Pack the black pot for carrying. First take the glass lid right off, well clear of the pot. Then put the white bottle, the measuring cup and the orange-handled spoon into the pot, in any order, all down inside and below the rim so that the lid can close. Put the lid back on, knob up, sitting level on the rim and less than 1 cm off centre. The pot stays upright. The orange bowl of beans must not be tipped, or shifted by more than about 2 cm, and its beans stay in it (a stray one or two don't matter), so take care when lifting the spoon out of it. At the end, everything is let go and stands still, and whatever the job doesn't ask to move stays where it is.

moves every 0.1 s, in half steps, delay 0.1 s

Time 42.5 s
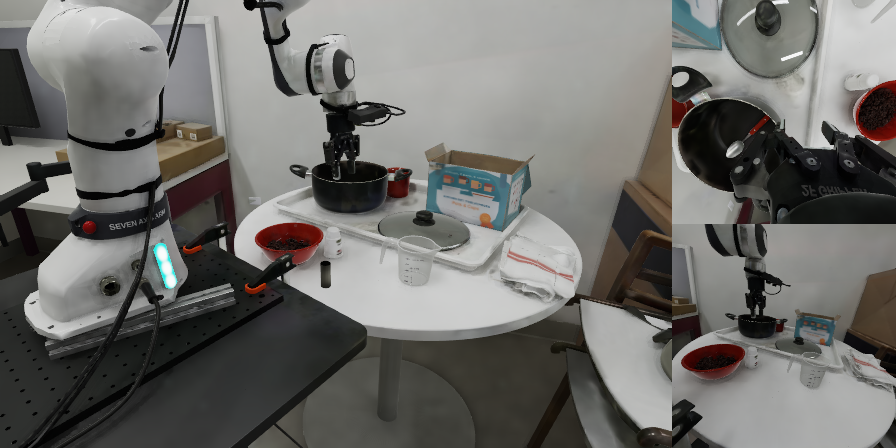C524 R507588518507600495444500417066e463452437

R493490418505442506510
R494490421504442508505
R495490422504440508509
R497490423504440508505
R498494426505442506510
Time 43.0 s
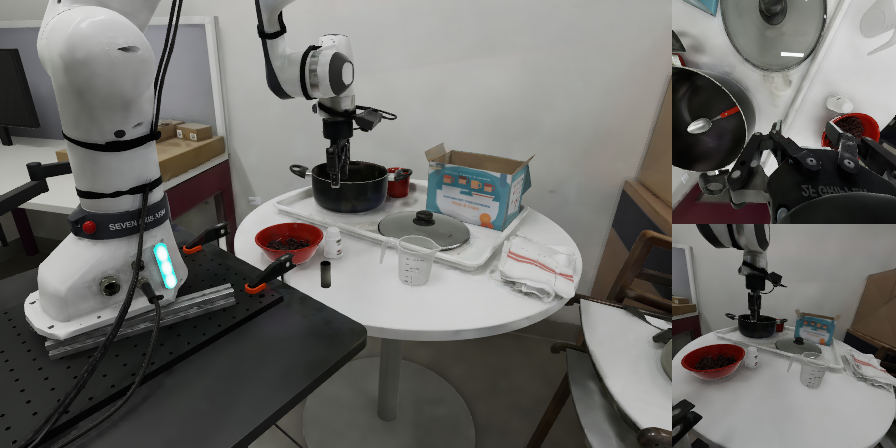C524 R503588502503600498477499403079e464445426

R498498428505442506506
R498508426504456505505
R499514424503470502500
R502514436503482502500
R504514445503490499500
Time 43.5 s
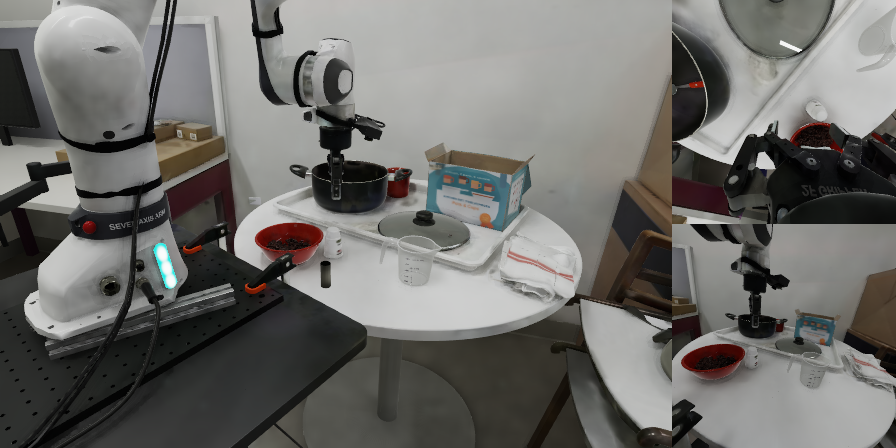C524 R501591487499600499505499400087e464441419

R508514457503494499500
R512512465504496498500
R518510471
R521508476
R524506480
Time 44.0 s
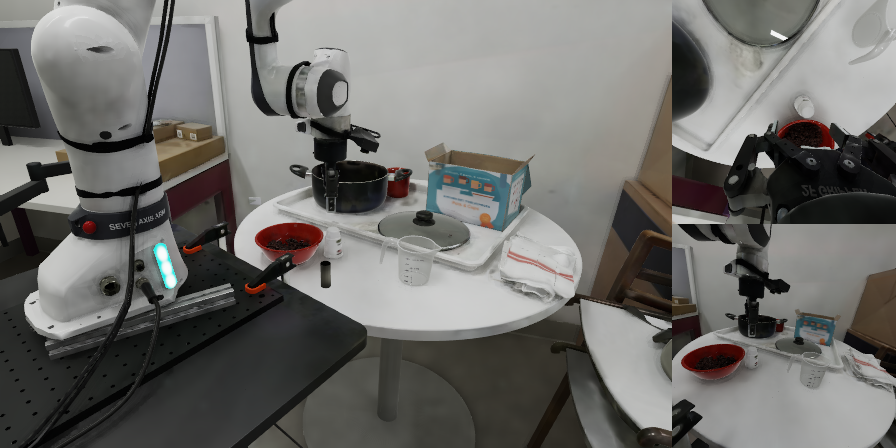C524 R497595478498600500507500400087e465440416

R525504485
R526502486
R527502489
R528502488
R527502492
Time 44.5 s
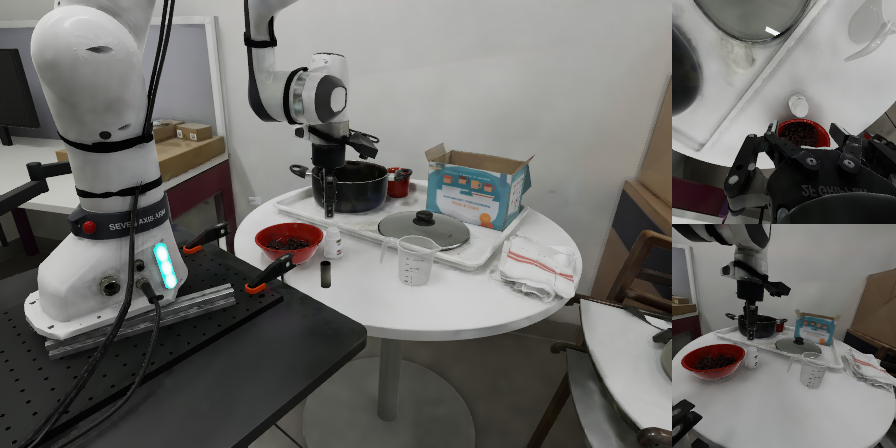C524 R497597474498600500507500400087e465440416

R529498496
R530496501
R531494504
R530494506
R531494504
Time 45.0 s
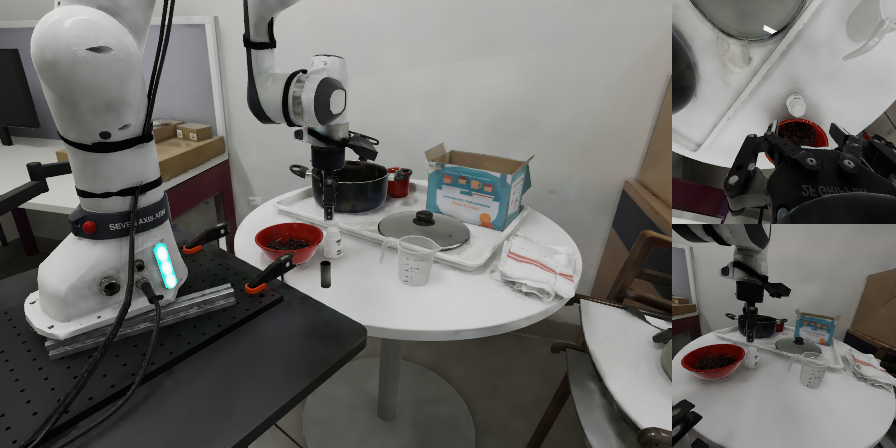C524 R497598473498600500508500400087e465440415

R528496505
R523498506
R513500506
R504502505
R499504504
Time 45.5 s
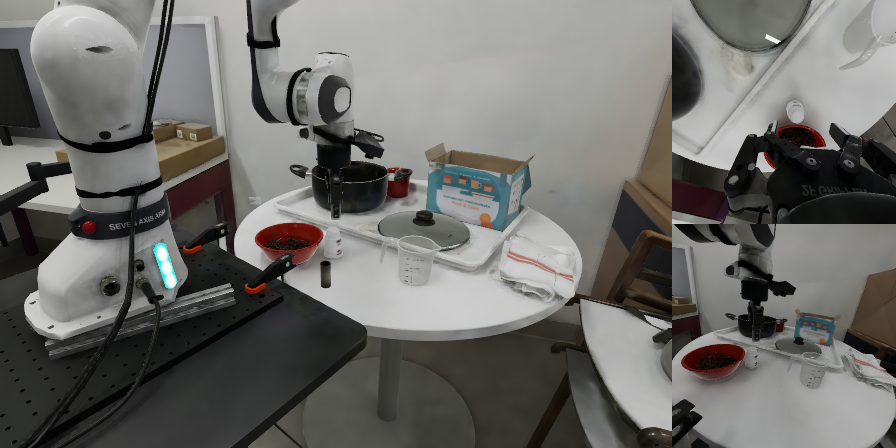C524 R501597473500600501508501400087e465440415

R496504502
R496506502
R496506502
R496506502
R496504502
R498504503
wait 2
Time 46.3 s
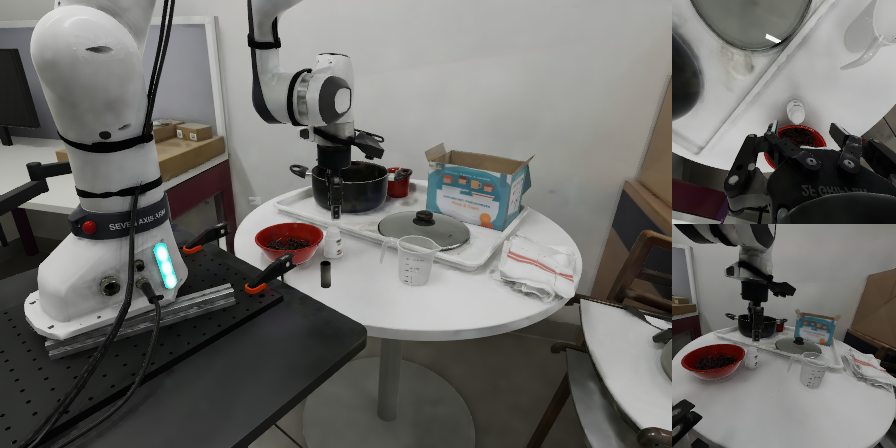C524 R500597473500600501508501400087e466441415

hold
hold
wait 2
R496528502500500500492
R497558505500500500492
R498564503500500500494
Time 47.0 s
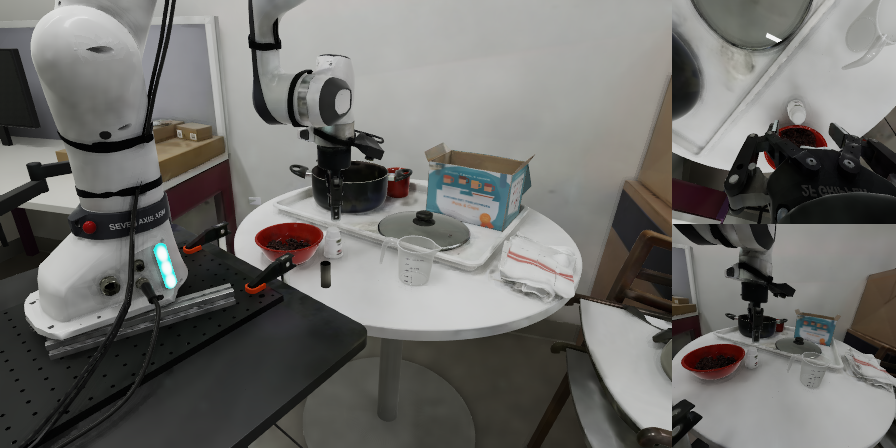C524 R500598473499600501509501400082e467442416

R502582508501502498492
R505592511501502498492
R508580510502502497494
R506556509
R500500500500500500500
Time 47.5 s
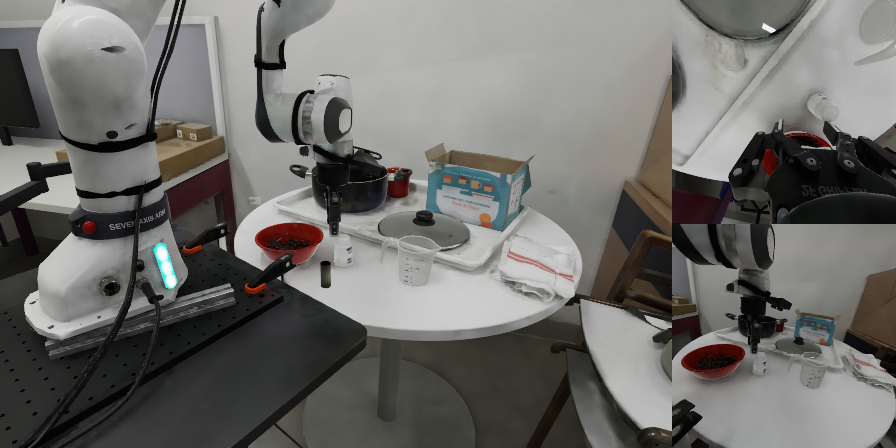C524 R499607474499600499509499400071e471447422

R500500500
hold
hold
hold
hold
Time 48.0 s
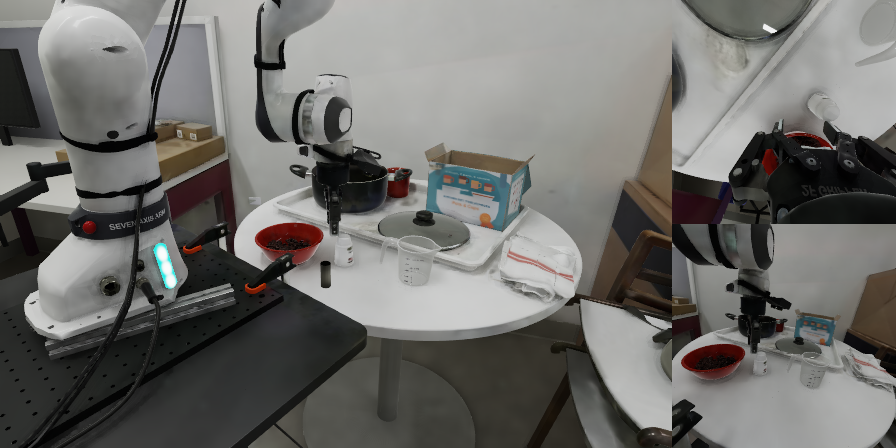C524 R499607474499600498509498400071e471447422

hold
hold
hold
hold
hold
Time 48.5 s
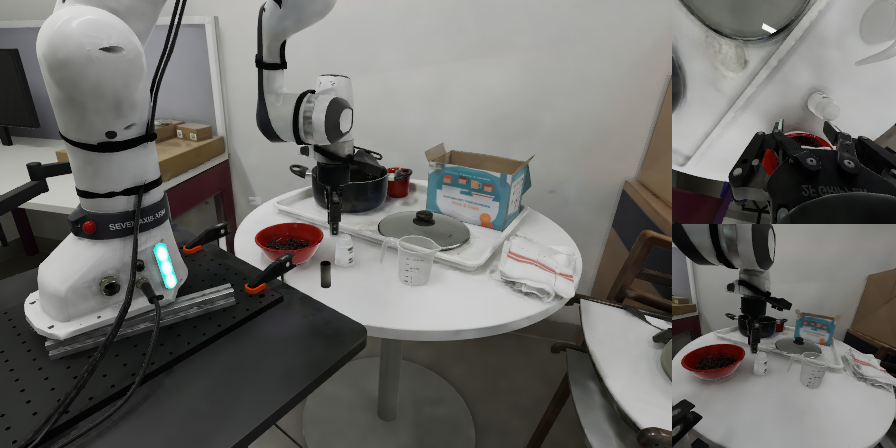C524 R499607474498600499509499400071e471447421

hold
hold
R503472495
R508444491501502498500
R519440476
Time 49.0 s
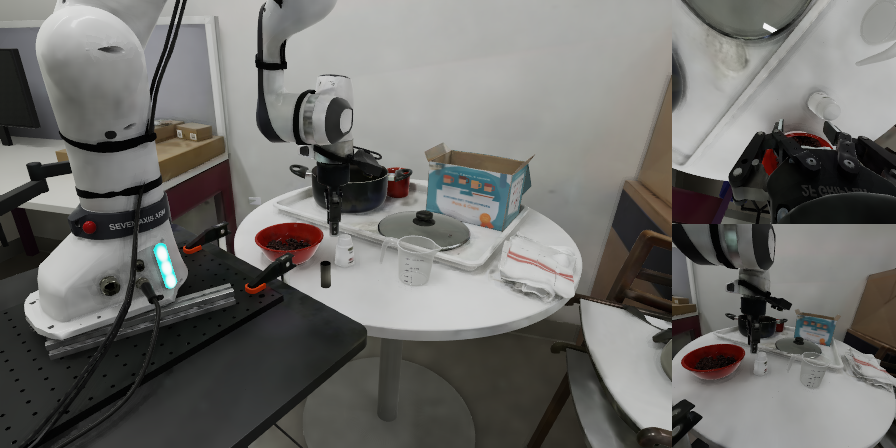C524 R499606474498600499509499400071e471447420

R524444461502500497500
R520456453
R513466453
R506474463
R503476471
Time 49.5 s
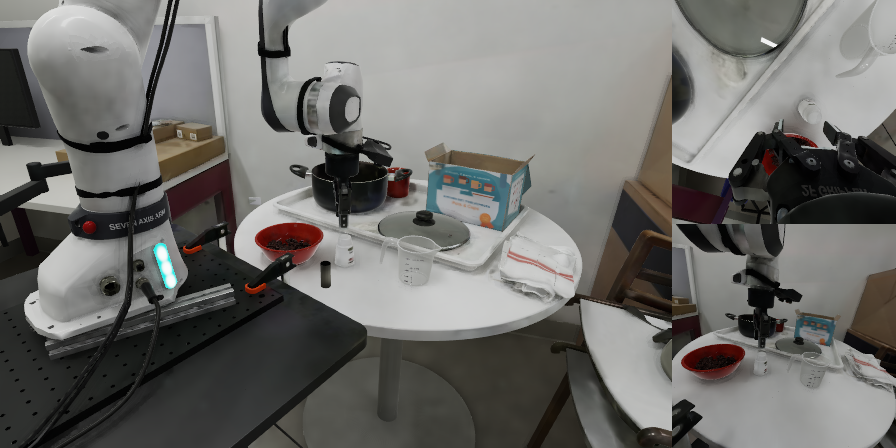C524 R505601469500600500509500400071e470443415

R500478476
R500478476
R501478477
R501478477
R499480480
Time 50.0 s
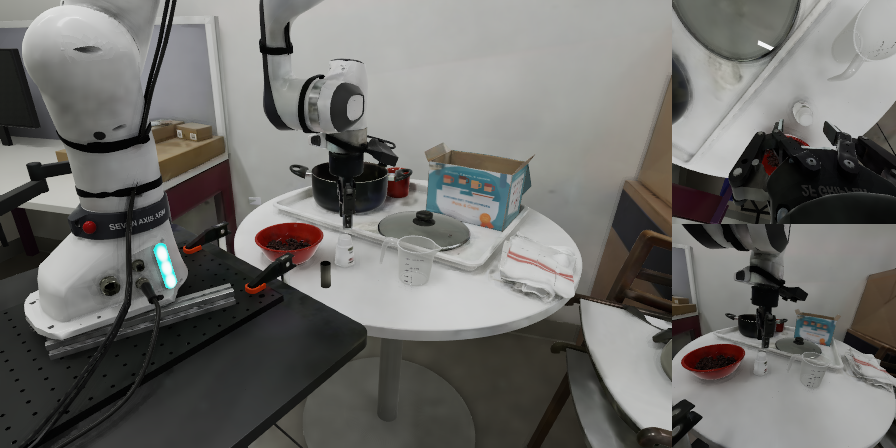C524 R507599466500600501509501400071e470442412

R494482484
R492484487
R491484489
R490484490
R491484489
